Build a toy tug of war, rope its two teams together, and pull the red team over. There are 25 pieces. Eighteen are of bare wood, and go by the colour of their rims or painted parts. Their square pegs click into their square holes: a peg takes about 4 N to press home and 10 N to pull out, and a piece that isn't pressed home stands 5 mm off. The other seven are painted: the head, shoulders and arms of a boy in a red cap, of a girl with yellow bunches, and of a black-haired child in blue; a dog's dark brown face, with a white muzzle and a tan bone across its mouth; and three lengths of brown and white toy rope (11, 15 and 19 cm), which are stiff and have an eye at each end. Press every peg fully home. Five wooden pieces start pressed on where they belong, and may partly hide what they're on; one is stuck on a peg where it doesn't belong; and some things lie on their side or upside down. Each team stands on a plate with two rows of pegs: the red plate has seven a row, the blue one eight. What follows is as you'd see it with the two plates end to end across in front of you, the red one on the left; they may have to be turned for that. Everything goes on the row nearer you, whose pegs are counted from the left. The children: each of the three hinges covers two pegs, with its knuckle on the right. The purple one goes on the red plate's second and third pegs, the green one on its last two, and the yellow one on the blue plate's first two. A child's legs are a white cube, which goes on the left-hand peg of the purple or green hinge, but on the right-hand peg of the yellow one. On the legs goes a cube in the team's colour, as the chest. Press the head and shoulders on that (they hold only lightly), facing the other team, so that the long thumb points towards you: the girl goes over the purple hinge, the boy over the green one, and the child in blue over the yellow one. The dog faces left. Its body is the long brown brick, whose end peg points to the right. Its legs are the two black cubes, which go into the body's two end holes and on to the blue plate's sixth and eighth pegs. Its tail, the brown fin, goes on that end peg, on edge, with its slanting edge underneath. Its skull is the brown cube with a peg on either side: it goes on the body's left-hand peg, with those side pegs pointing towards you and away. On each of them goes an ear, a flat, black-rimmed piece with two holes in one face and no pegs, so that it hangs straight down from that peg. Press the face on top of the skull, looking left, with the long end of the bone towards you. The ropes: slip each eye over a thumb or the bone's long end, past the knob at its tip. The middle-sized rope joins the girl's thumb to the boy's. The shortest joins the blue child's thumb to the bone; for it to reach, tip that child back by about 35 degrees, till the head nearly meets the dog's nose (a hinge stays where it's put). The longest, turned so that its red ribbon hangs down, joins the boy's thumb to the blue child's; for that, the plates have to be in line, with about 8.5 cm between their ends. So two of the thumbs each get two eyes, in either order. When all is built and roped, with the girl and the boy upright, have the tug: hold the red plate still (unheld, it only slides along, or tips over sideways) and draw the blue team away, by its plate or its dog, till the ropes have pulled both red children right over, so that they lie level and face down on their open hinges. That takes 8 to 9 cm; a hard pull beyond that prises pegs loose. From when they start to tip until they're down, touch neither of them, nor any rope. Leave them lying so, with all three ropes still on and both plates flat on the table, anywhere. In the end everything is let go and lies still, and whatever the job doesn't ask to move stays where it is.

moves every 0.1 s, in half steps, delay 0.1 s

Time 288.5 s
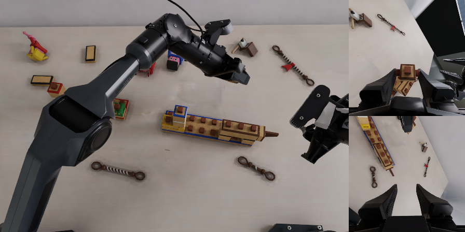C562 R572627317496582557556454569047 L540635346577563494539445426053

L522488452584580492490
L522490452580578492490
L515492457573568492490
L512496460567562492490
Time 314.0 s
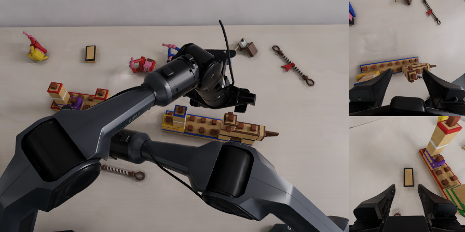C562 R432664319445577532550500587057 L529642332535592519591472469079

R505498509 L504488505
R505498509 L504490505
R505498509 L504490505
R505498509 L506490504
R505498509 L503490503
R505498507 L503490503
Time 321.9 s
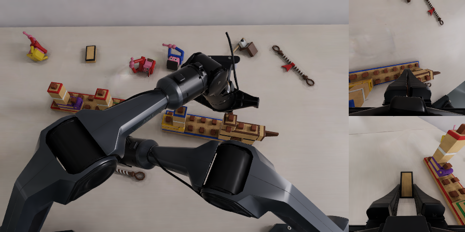C562 R428667318426559533534491594030 L534650335536591520591471470000

R504474444520470521490
R511468439519468519490
R516462435521466518490
R532466428524464509490
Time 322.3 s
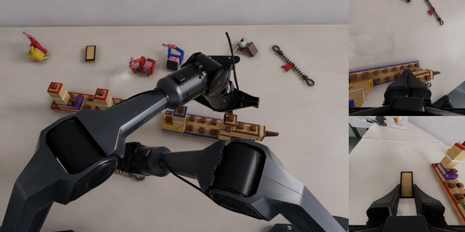C562 R431665309416549524519485597030 L534650335536591520591471470000

R548472424527462499490
R564476427531462491490
R569476432533462486490
R580474445539466478490
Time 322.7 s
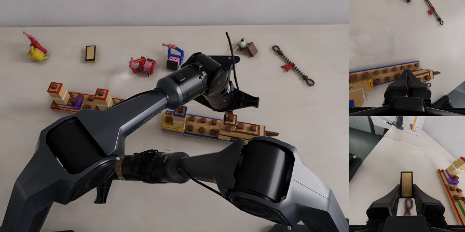C562 R442662298414550514498471596030 L534650335536591520591471470000

R589474459545468470490
R601482480550472462490
R609492496552476455490
R621490513556480449490
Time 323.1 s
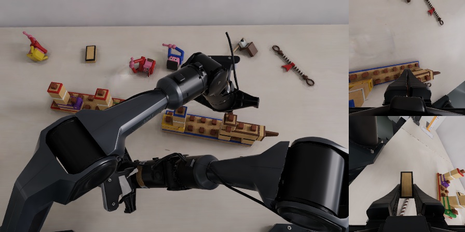C562 R458658292422561513475450583030 L534650335536591520591471470000

R627484526558484448490
R632482533560486447490
R633484536558486446490
R628488540554488448490
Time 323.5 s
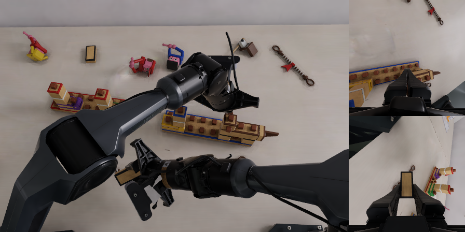C562 R479654296439574528452437561030 L534650335536591520591471470000

R622490540549490447490
R617492540546494448490
R617492540545494446490
R615496539544494443490
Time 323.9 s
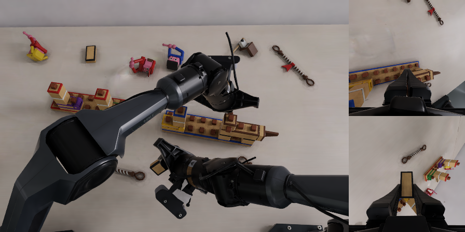C562 R498653302459579545431441542030 L534650335536591520591471470000

R615498539542494439490
R612498537539496436490
R610498538538498432490
R603496534537498428490
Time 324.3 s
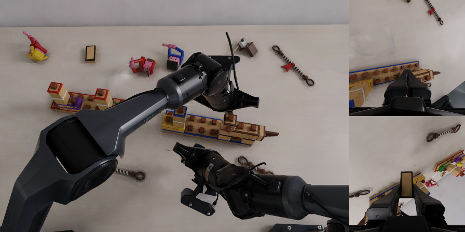C562 R515653306483579560413460528030 L534650335536591520591471470000

R595496531536496426490
R577496528532494432490
R562494527526492440490
R541492534518494460490
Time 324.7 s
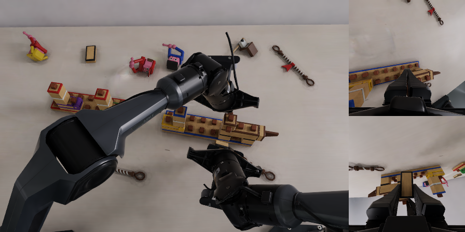C562 R528653310507570571403489520031 L534650335536591520591471470000

R528492539512498475490
R517494530510500486490
R514494521507502491490
R509494514506502494490
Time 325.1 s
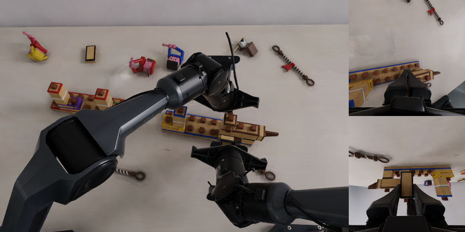C562 R530653313511567574402497517031 L534650335536591520591471470000

R510494511506502494490
R510494511504502494490
R510496511504504494490
R510496511504504494490
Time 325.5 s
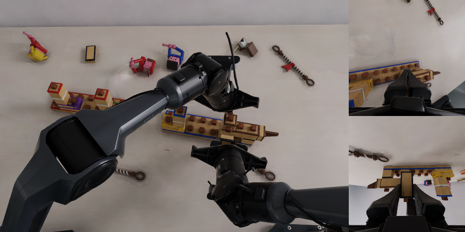C562 R530653313511566574402497517031 L534650335536591520591471470000

R508496510505504496490
R508496510505504496490
R508496510505504496490
R508496510505502496490
R508496510505502496490
R507494508505502496490
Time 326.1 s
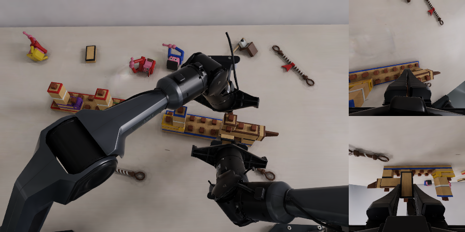C562 R530653314511566574401497517031 L534650335536591520591471470000

R508496506505504496490
R508496506503504497490
R506496506503504497490
R506496506
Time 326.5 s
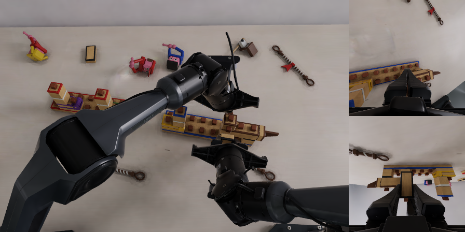C562 R531653314511566574401497517031 L534650335536591520591471470000

R506496504
R506496506
R506496506
R506496506
R506496506
R506496506
R504498505
R501498504
hold
